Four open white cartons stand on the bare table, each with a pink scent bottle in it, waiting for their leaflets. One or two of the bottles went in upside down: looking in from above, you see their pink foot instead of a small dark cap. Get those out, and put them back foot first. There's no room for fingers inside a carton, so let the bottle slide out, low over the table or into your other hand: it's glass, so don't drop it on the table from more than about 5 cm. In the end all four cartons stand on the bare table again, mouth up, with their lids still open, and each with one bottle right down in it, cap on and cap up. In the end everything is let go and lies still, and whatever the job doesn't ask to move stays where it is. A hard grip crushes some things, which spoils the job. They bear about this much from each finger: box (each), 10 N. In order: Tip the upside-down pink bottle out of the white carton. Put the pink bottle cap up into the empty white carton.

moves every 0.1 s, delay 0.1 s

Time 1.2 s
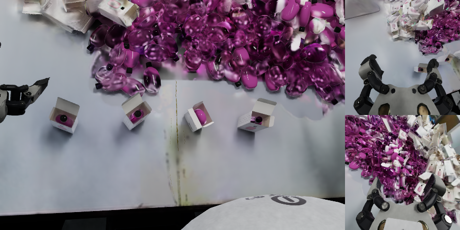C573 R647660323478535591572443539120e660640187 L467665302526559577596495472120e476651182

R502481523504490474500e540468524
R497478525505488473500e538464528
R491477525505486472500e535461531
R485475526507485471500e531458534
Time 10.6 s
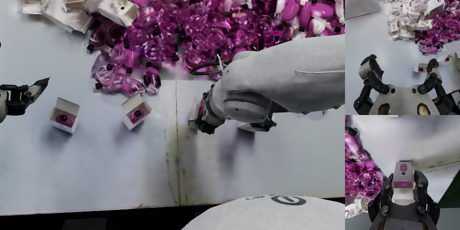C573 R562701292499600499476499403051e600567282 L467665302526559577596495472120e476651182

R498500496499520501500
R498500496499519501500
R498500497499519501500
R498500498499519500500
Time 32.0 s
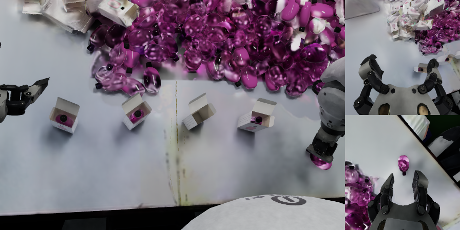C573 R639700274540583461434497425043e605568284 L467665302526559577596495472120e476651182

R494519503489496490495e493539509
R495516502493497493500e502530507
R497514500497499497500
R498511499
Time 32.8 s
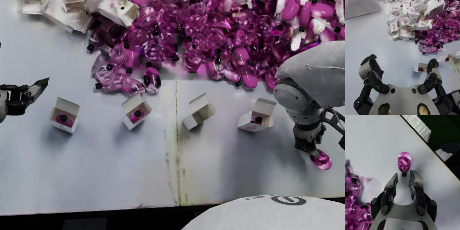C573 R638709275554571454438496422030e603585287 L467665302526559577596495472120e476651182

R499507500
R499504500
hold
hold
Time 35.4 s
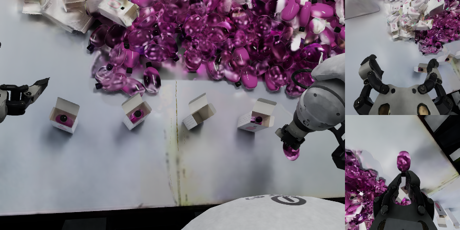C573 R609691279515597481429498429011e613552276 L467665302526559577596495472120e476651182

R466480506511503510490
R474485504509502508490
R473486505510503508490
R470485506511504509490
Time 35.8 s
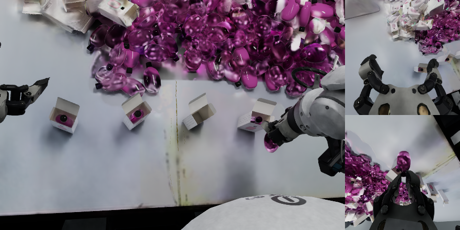C573 R596683282500600497426498432011e617544270 L467665302526559577596495472120e476651182

R475488504509502508490
R475489505509502508490
R470488507512504509490
R477491504509502507490
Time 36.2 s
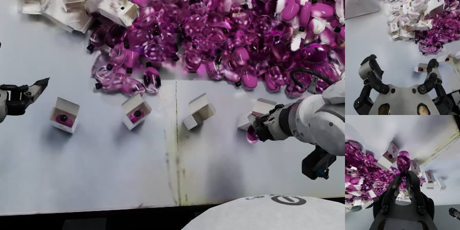C573 R584678285488598513423499436011e620542268 L467665302526559577596495472120e476651182

R477492503509502507490
R472491508513504509490
R480495501507502506490
R483499500506501506490
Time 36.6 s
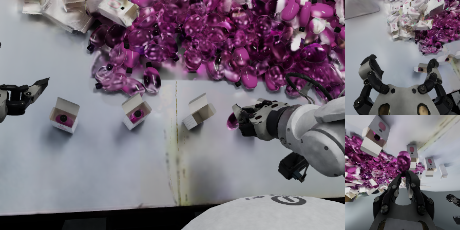C573 R574674288478593529421500439011e621544269 L467665302526559577596495472120e476651182

R480498506511503507490
R484499501508502506490
R486501498506501505490
R488502502507502505490
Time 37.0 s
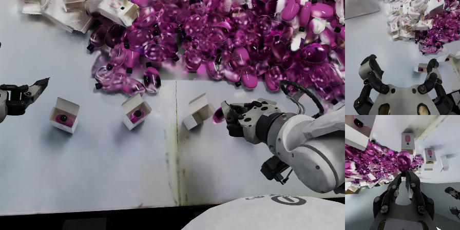C573 R567673291470586541419500442011e620549274 L467665302526559577596495472120e476651182

R489503500506501504490
R492503499505501503490
R494502499503501502490
R498505498504500502490
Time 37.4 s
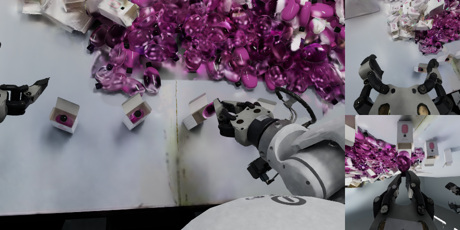C573 R563673292466580550417500444011e618555278 L467665302526559577596495472120e476651182

R499506499507500504490
R501510497507500504490
R502511496507500504490
R502508496503499502490
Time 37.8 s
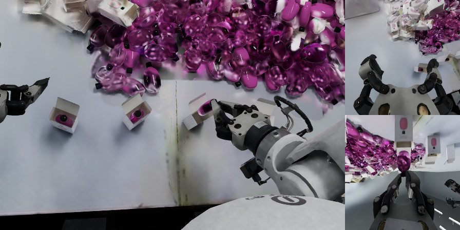C573 R562675292461572558417500444011e616562282 L467665302526559577596495472120e476651182

R502505497
hold
hold
hold
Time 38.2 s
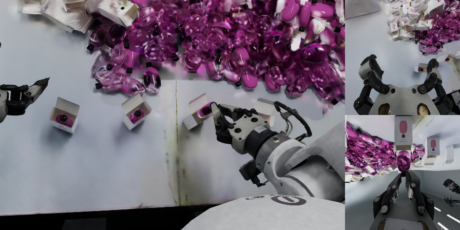C573 R562676291460571558418500443011e615566284 L467665302526559577596495472120e476651182

R500505500
R500510500
R500514499
R500516499
R500519499
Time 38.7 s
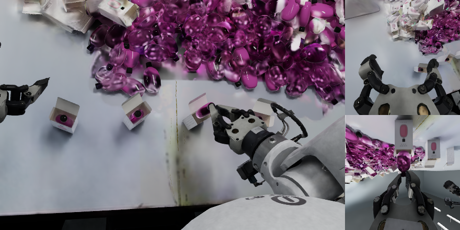C573 R562680292460570559418500443011e614570285 L467665302526559577596495472120e476651182

R500520499
R500513499
R500511499
R500511500
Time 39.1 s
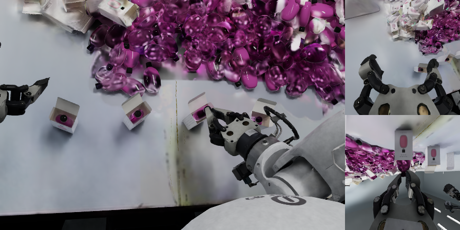C573 R562687292460571558418500443011e612576287 L467665302526559577596495472120e476651182

R501511499
R500509499
R500508499e491506501
R500508499e490505500
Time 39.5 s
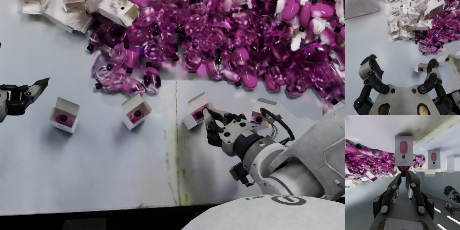C573 R562690292460571558418500443011e610580288 L467665302526559577596495472120e476651182

R501508500
R501507500
R500503500
hold
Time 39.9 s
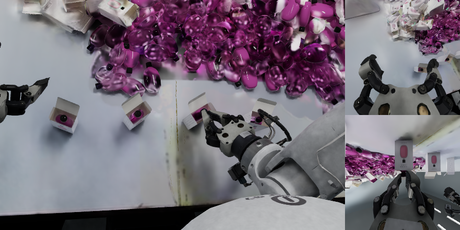C573 R562693292460571558418500443011e608582288 L467665302526559577596495472120e476651182

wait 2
R499500499500499500514
R500500500501499500513
R501500500500500500510
hold
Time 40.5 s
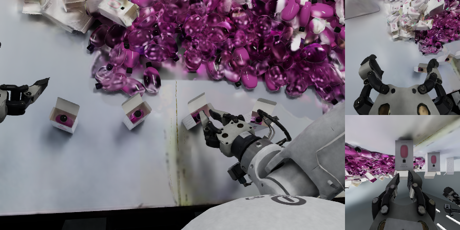C573 R562693292460570558418500443022e608582288 L467665302526559577596495472120e476651182

hold
hold
hold
R501487498494500496500
R502475496488500493500
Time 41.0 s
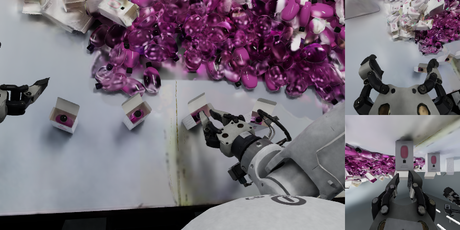C573 R563693291461573556418500443022e609579287 L467665302526559577596495472120e476651182

R510463501487500492500
R521460502486500491500
R533459505486500491500
R541460506486500491500
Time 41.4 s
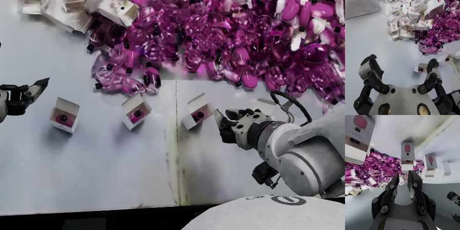C573 R569681289472589537418499443022e615554277 L467665302526559577596495472120e476651182

R546461507486501490500
R546461507486501490500
R541465509489501492500
R536469509491501493500
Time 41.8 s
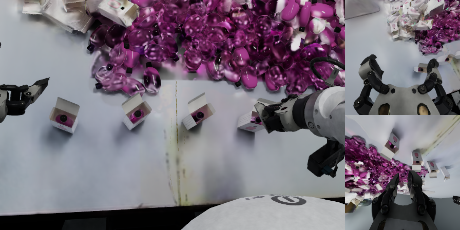C573 R587667288486598515418497443022e625535258 L467665302526559577596495472120e476651182

R521482506495501496500
R507493506
hold
hold
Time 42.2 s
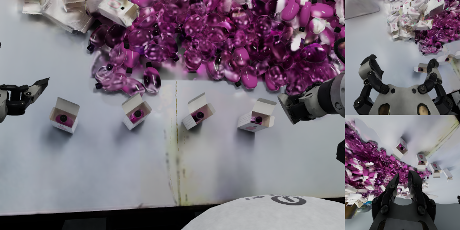C573 R594661290491599509418498443022e627531251 L467665302526559577596495472120e476651182

hold
hold
hold
hold
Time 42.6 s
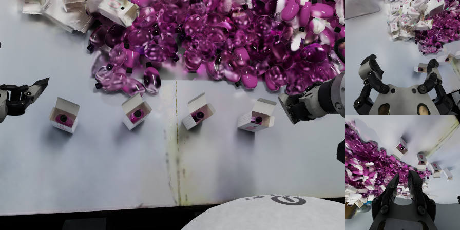C573 R594661290491599509418498444022e628531251 L467665302526559577596495472120e476651182

hold
hold
hold
hold
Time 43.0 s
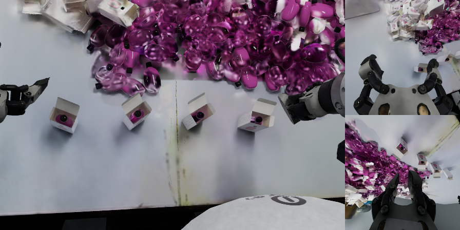C573 R594661290491599509418498444022e628531251 L467665302526559577596495472120e476651182

hold
hold
hold
hold
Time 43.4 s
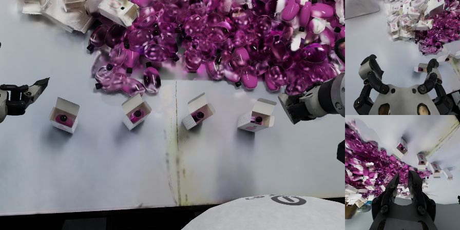C573 R594661290491599509418498444022e628531251 L467665302526559577596495472120e476651182

done
